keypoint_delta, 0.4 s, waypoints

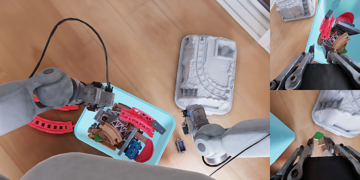R 206 1156 178, -3 94 33, 95 -8 30, 34. L -83 1024 231, 42 90 10, -17 19 -97, 25. Camera 1203, 0 97 25, 100 0 0

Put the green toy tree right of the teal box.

R500525503533497511468503491 L551496519477494437487516427
